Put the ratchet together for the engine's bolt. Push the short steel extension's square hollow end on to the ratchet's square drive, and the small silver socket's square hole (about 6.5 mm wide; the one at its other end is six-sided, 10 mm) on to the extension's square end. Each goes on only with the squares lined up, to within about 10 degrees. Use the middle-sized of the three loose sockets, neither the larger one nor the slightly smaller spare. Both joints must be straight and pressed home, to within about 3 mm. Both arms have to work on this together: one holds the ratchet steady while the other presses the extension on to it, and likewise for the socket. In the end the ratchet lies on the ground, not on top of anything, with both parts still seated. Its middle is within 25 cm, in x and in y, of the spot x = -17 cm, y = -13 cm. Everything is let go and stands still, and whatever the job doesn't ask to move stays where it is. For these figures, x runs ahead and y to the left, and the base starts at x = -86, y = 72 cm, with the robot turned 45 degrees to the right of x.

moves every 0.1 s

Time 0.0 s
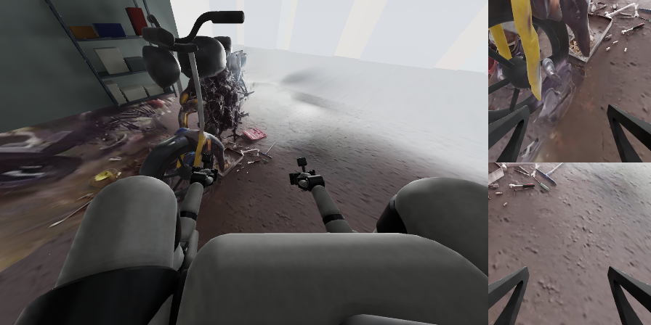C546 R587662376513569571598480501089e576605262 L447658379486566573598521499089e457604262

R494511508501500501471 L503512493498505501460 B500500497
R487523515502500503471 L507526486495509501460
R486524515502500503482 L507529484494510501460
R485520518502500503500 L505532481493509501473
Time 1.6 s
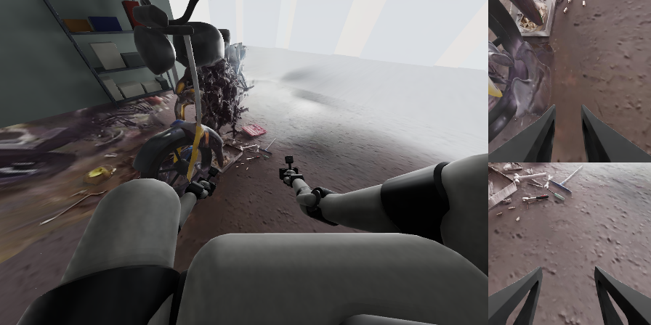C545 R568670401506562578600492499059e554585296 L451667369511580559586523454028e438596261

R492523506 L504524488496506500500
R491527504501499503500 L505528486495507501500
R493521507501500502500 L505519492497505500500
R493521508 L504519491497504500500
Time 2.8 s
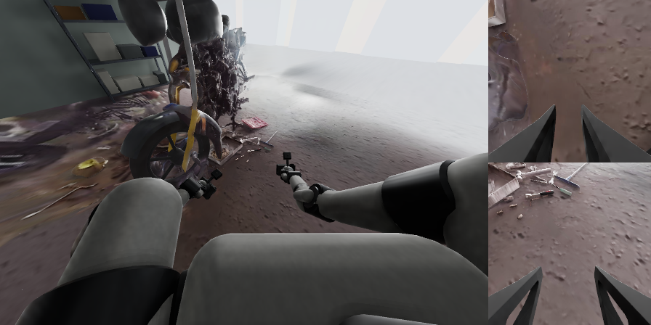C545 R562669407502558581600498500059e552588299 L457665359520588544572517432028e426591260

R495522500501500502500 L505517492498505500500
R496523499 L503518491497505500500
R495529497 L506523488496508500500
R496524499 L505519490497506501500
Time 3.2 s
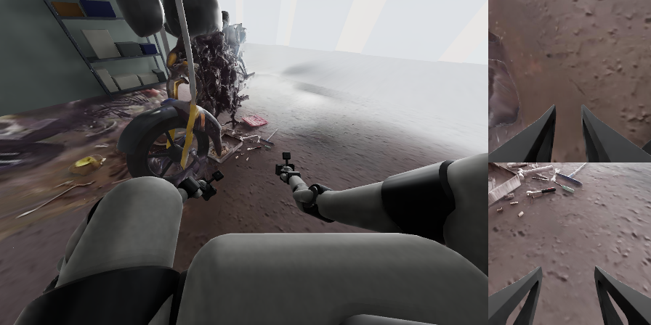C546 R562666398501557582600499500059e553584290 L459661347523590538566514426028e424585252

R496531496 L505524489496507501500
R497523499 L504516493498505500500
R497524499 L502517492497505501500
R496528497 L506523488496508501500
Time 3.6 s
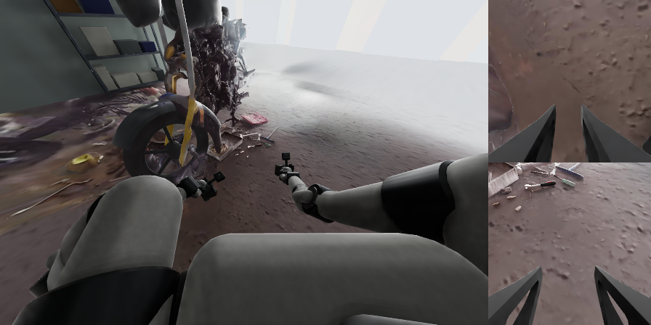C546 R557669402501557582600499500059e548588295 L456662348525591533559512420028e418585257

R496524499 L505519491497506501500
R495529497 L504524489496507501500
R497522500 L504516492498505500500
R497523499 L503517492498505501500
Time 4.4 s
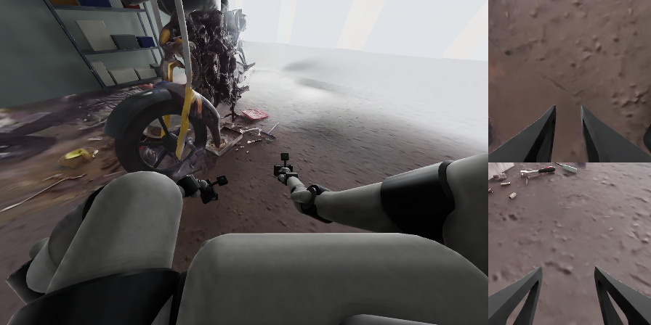C545 R561668404500557582600500500059e554586297 L466658342527594520546506411028e421576260

R496523500 L504517492497506501500
R497521499 L504517493498505500500
R497520499 L503514494498505500500
R497519499 L505514493498505500500
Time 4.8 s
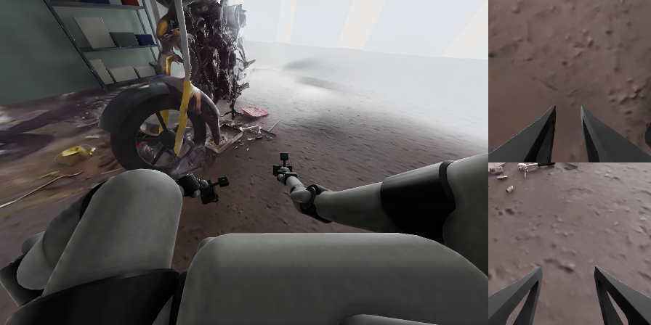C546 R558669402500557582600500500059e553588295 L466659337527595515540503409028e419575258

R498517499 L505513494498505500500
R498515498 L504511495499504500500
R498513498 L502508496499503501500
R498512498 L502508496499503501500
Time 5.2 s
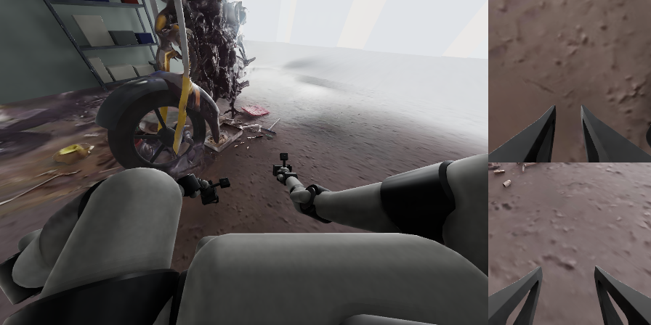C545 R561667400500557582600500500059e554585293 L469655334527595512535502406028e420571258

R498511499 L503508496499503500500
R498511499 L503508496499503500500
R499509499 L503506496
R499506499 L503503498
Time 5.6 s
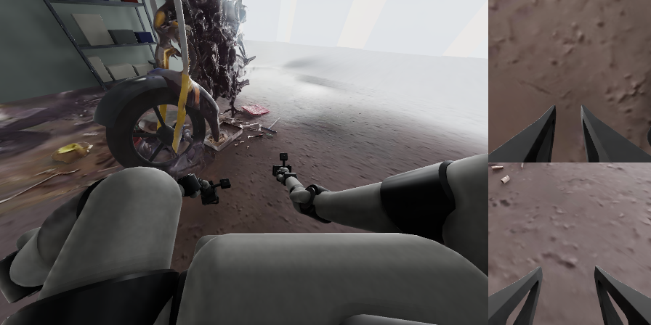C545 R560669403500558582600500500059e554586295 L469657335527596510533501406028e419572260

R500503499 L502501499
L502500499
L502500499
hold
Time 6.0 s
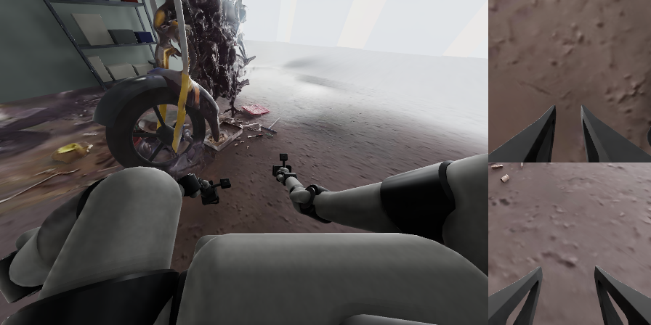C545 R560669403500558582600500500059e554587295 L469656335527596510533501406028e419572260

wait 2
R503500501e502501500
R510496504500498498500e505503499
R520490508501496494500e509505497
R531484511501495492500e514507494
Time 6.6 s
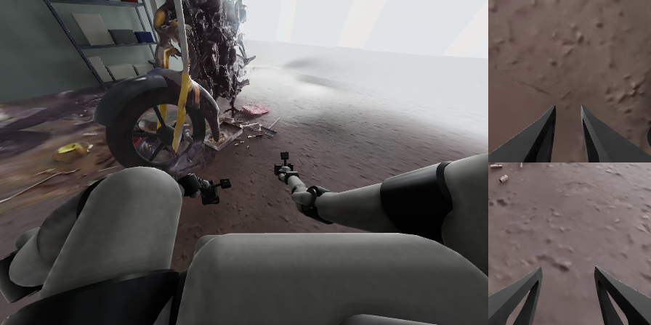C545 R564666405501557582600494503059e556587295 L469656335527596510533501406028e419572260

R534480512500493490500e519509492
R532476511499490490500e523510489
R526473508499488489500e526511487
R516473504498486489500e528511484
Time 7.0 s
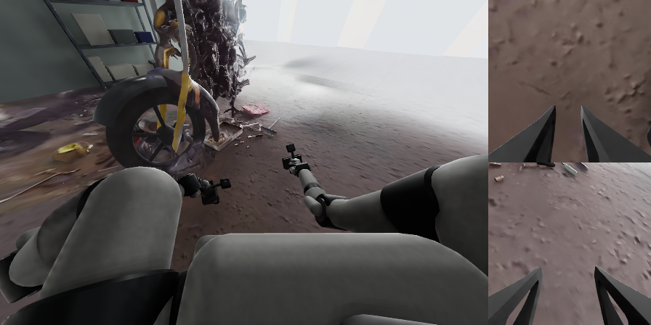C545 R574654409497557582596478518059e565591291 L469656335527596510533501406028e419572260

R502477497496485490500e529509484
R487481489494483490500e530508482
R474487480493480491500e531507480
R463496467490479493500e531505479
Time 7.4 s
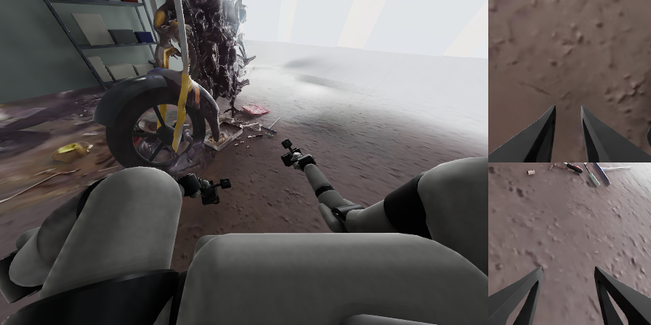C545 R566646405485564576584467544059e576593284 L469656335527596510533501406028e419572260

R457506453487479494500e532503477
R451513441485479496500e530501477
R452517430483480497500e529499478
R456520422482481498500e527497478
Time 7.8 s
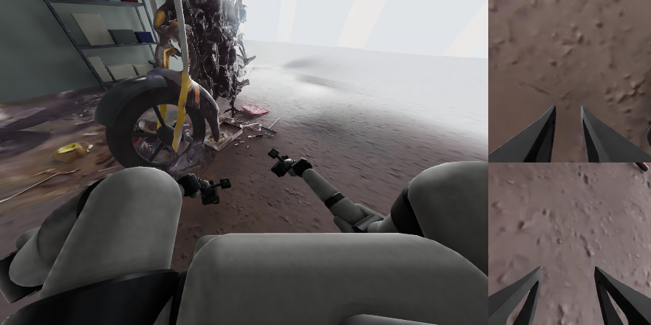C545 R545650382471578555565474572059e587593276 L469656335527596510533501406028e419572260

R461520418482483499500e525496480
R467518418482485499500e522495482
R474514423483487499500e519494485
R481509435485489500500e515495488
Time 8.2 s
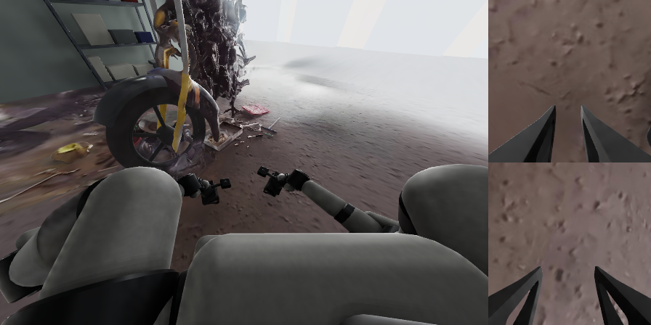C545 R532656351463588529548491587059e595591269 L469656335527596510533501406028e419572260

R488506451489493501500e511496491
R494504469493496500500e507498494
R497502485496498500500e503499498
R499501495
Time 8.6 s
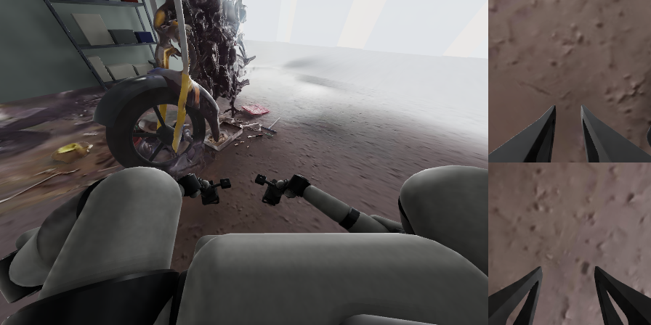C545 R529657341462590520544498590059e598590267 L469656335527596510533501406028e419572260

R499500497
R499500497
R499500498
R499500498
R499500498
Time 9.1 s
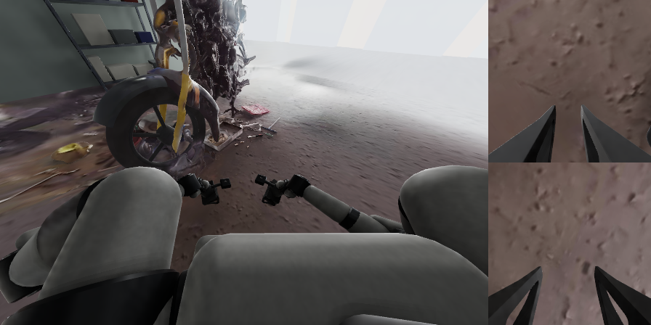C545 R529657341462590520543499590059e598590267 L469656335527596510533501406028e419572260

hold
hold
B504497503
B507494505
B511491507
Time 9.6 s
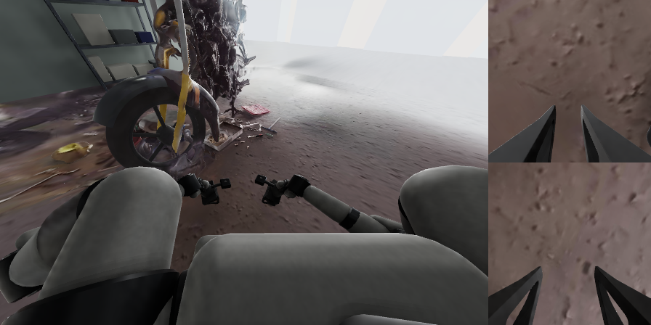C546 R525661335462590520544499590059e593595262 L465660330528596510532501405028e414576255

B514488508
B515487508
B516487508
B516487508
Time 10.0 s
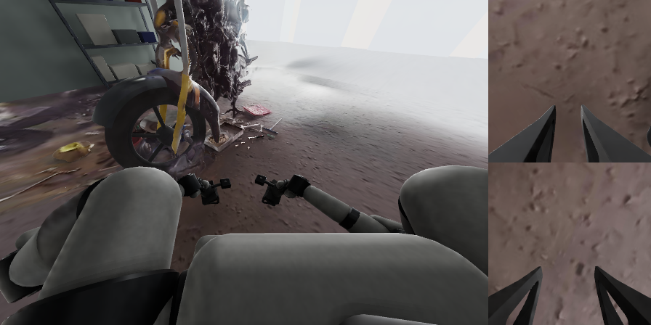C546 R525655340462590519543499590059e594588266 L465654334527596510533501406028e416570259

B515487508
B515487508
B515487508
B515487508
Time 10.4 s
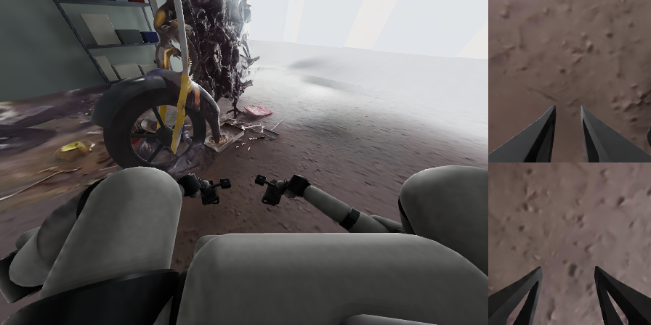C545 R528656341462590519543499590059e596589267 L468655335527596510533501406028e418570260

B516487508
B516487508
B516486508
B515486508
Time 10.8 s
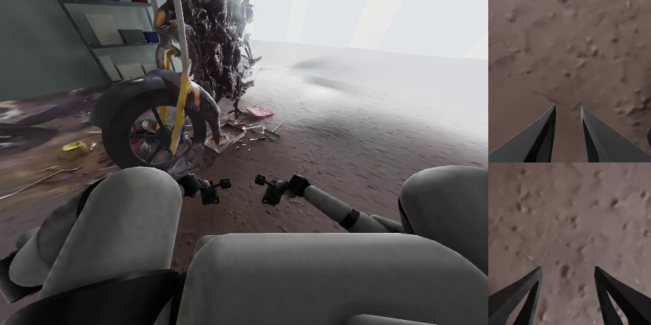C546 R526659339462590520544499590059e594592265 L466658334528596510532501405028e415574260

B515486508
B515487508
B515487508
B516487508
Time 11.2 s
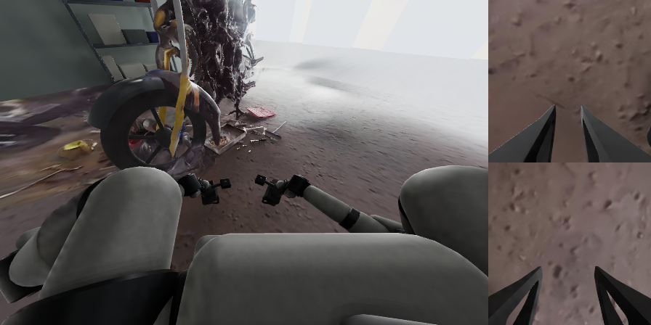C545 R528656344462590520543499590059e597589270 L468655338528596510532501405028e418570264

B516487508
B516487508
B515487509
B515487508
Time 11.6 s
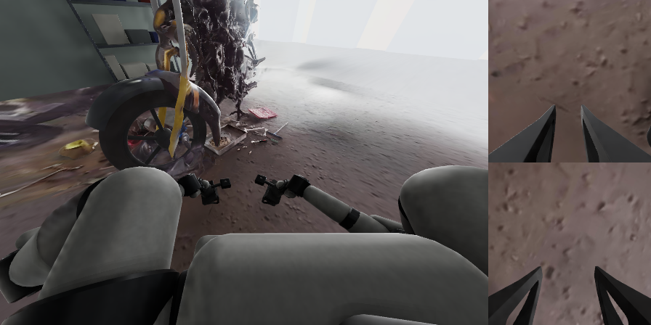C546 R528655340462590520544499590059e596588265 L468654335528596510532501405028e418569260

B515487508
B515487508
B516486508
B515486508
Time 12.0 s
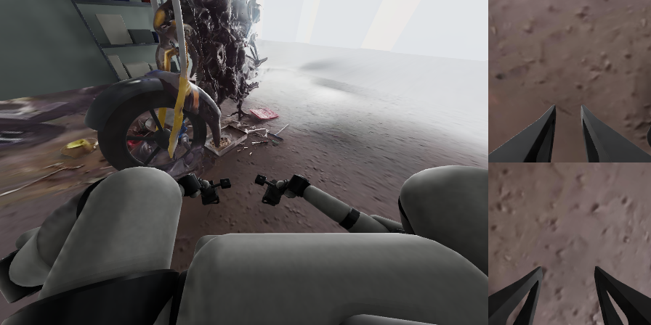C546 R527657343462590519543499590059e595590269 L467656338527596510533501405028e417572263

B515486508
B515487508
B515487508
B516487508
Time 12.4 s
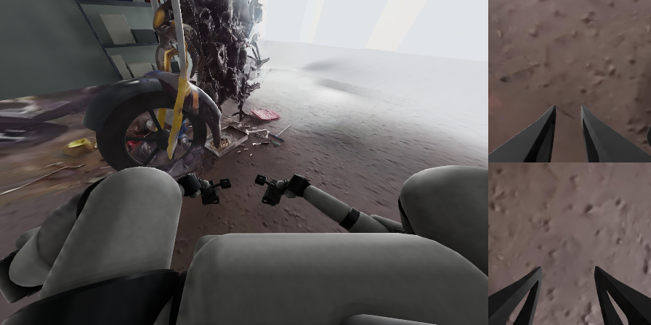C546 R531657338462590520544499590059e599591264 L471656333528596510532501405028e421572258

B516487508
B516487508
B515487508
B515487508
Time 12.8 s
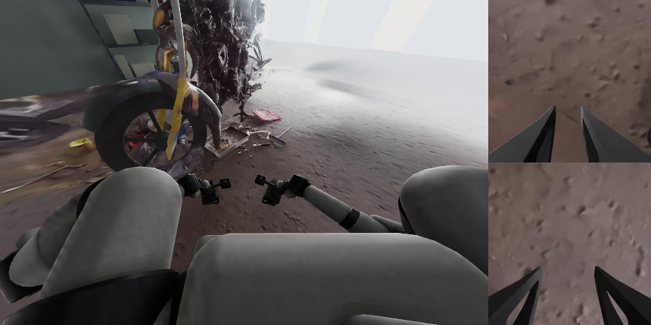C545 R526654342462590519543499590059e595588268 L466653336527596510533501406028e416569261

B515486508
B515486508
B515486508
B515487508
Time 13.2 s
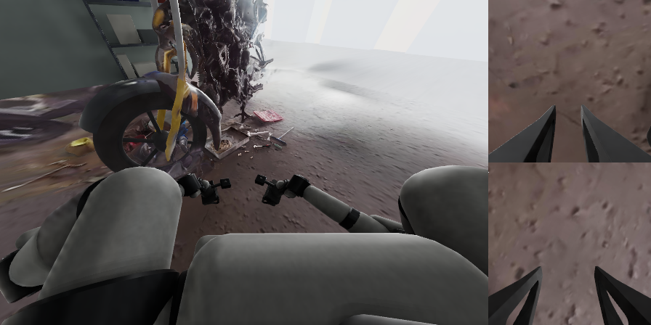C545 R527652342462590520544499590059e595585268 L467651337528596510532501405028e417567263

B515487508
B515487508
B515487508
B516486509
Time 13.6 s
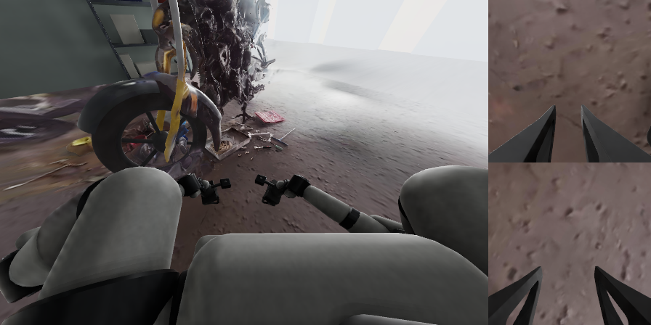C545 R526656342461590519543499590059e595589268 L466655336527596510533501406028e417571260

B516486509
B516486508
B515487508
B515487508
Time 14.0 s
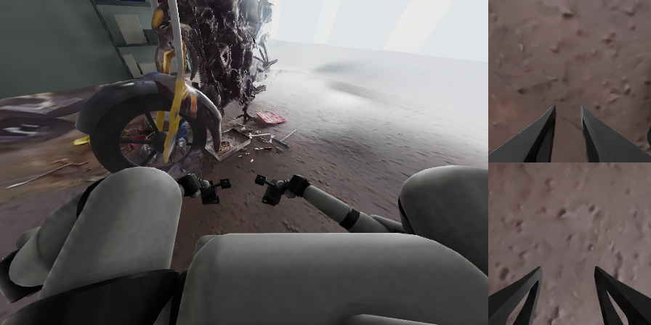C545 R527658342462590520543499590059e595591268 L467657337527596510533501405028e417572262

B515487508
B515487508
B515486508
B515486508
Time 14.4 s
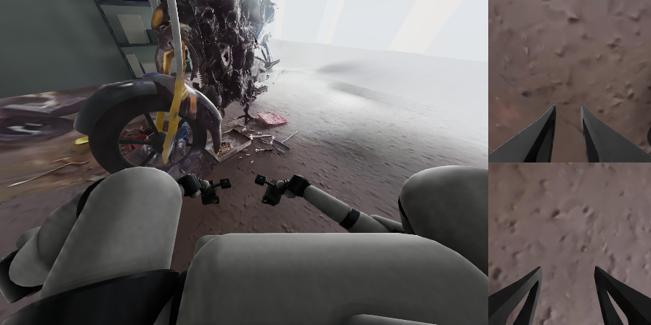C546 R529656342462590520543499590059e597589268 L469655337528596510532501405028e419571262

B515486508
B515487508
B515487508
B515487508
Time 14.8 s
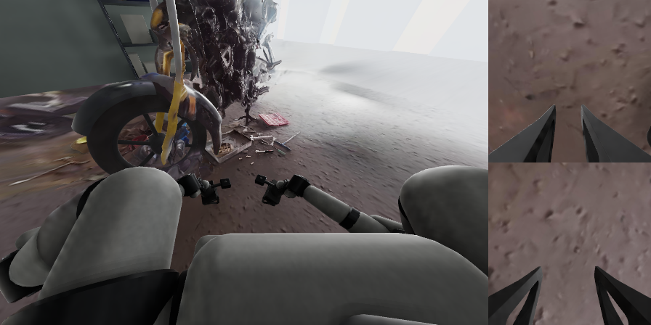C545 R525655341462590520543499590059e593589267 L465654335528596510532501405028e415570261

B515487508
B515487508
B515487508
B515487508
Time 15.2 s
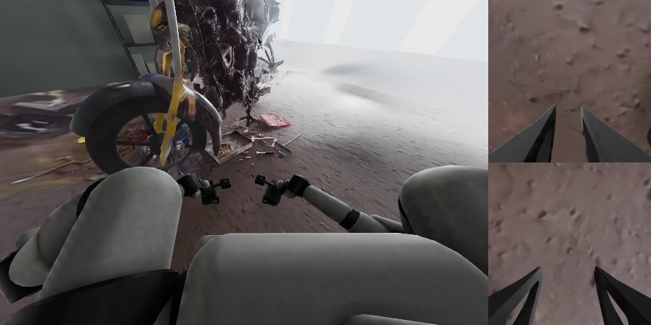C546 R527655338462590519543499590059e596588265 L467654333527596510533501406028e418570257

B515486508
B516486508
B516486508
B516486508
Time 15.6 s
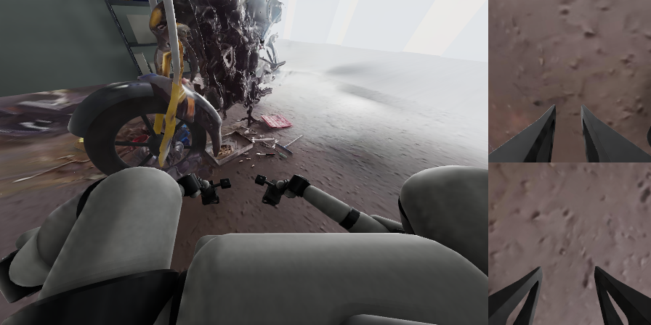C546 R526656341462590519543499590059e594589267 L466655335527596510533501405028e416571260

B515487508
B515487508
B515487508
B515487508
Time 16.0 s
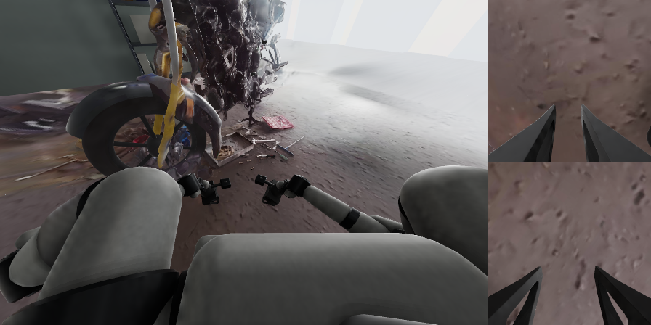C545 R526657343462590520543499590059e594590269 L466656338528596510533501405028e416572263

B515486508
B515486508
B515486508
B515487508
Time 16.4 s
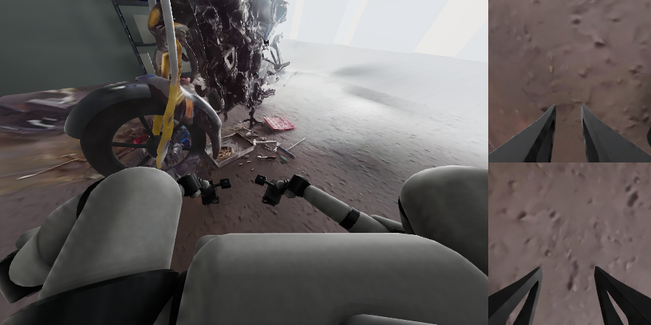C546 R526657340462590520544499590059e594591266 L466656335528596510532501405028e416572260

B515487508
B515487508
B515487508
B515486508
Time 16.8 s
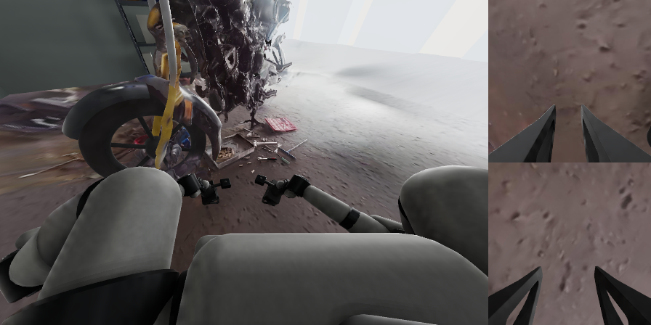C545 R527655343461590519543499590059e596588270 L467654337527596510533501406028e418570261

B515486508
B515486508
B515486508
B515487508
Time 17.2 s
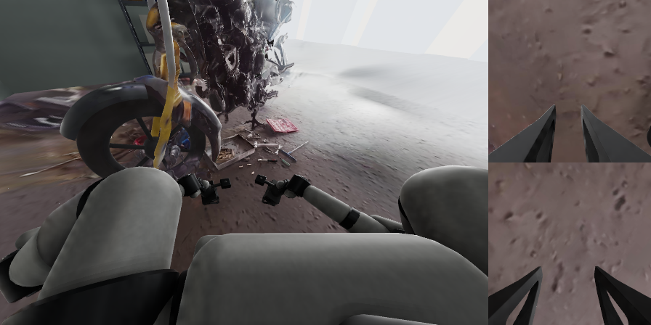C545 R527656343462590520543499590059e596589269 L467655338528596510533501405028e417570263

B515487508
B515487509
B515486508
B515486508
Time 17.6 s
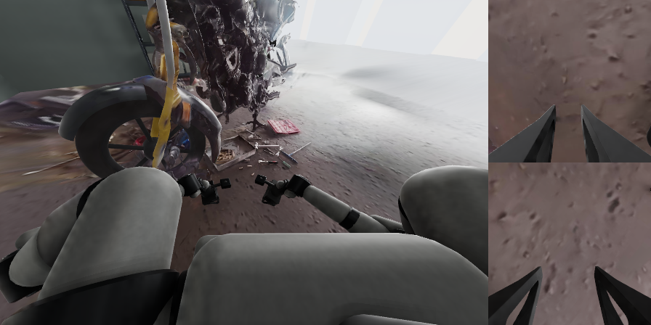C546 R528657341462590520543499590059e596590267 L468656336528596510533501405028e417571261

B515486508
B515486508
B515487508
B515487508
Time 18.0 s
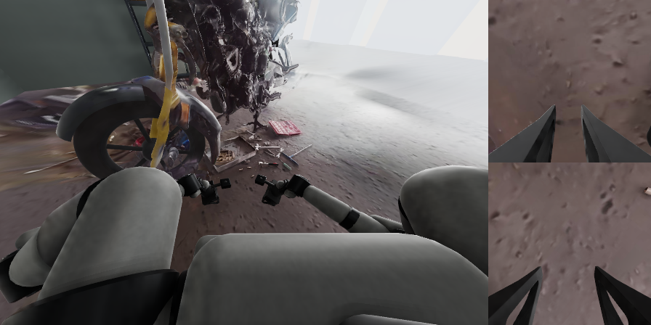C545 R527656341462590520544499590059e595589267 L467655336528596510532501405028e417570261

B515487508
B515487508
B515486508
B515486508
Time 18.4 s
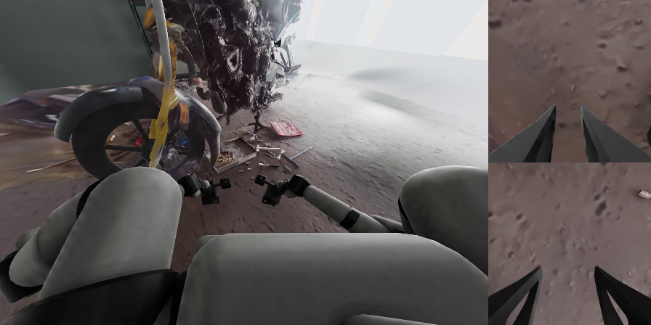C546 R526655342462590520544499590059e594589268 L466654337528596510532501405028e416570262

B515486508
B515486508
B515487508
B515487508
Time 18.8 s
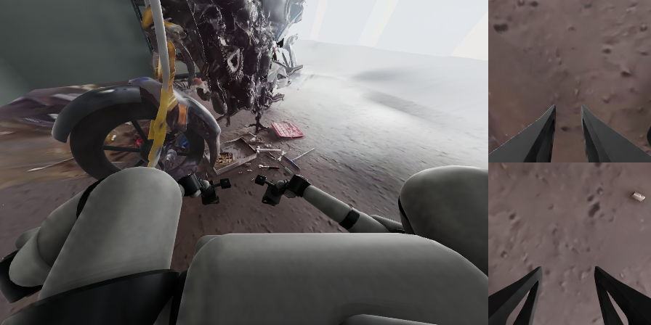C545 R528653340461590519542499591059e597587267 L468652334527596510533501406028e419568259

B515487508
B515486509
B515486509
B515486508
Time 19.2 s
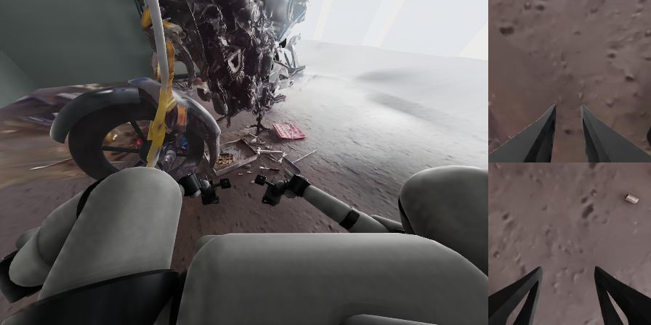C546 R528656340462590520544499590059e595589265 L468655335528596510531501405028e417571261

B515486508
B514487508
B514487508
B514487508
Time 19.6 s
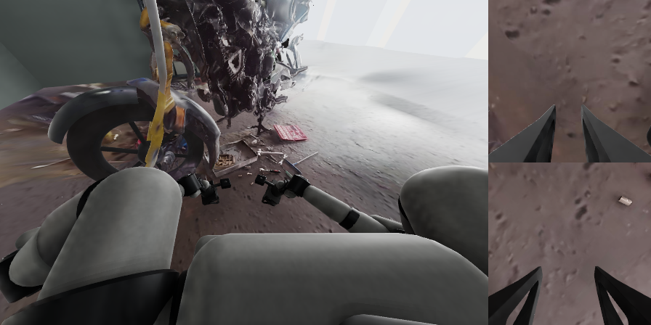C545 R524655339462590520545499589059e591588265 L464654335528596510531501405028e413570261

B515486508
B515486508
B515486508
B515486508
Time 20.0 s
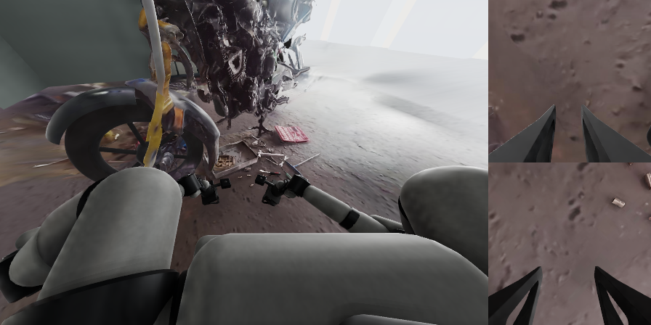C546 R528656340462590520544499590059e596590266 L468655336528596510532501405028e417571261

B515487508
B515487508
B515487508
B515486508
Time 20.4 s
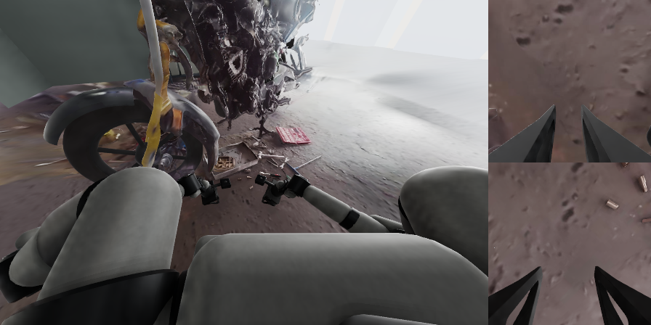C545 R527656341462590519543499590059e595589268 L467655336527596510533501406028e417571261

B515486508
B515486508
B515486508
B514486508
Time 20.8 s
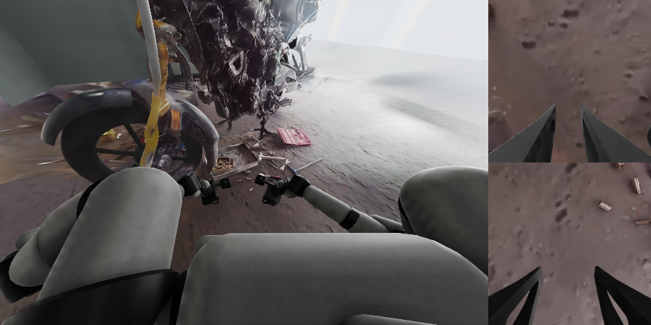C545 R527653343462590519543499590059e595586269 L467652337527596510533501406028e417567262

B514487508
B514487508
B515487508
B515486508
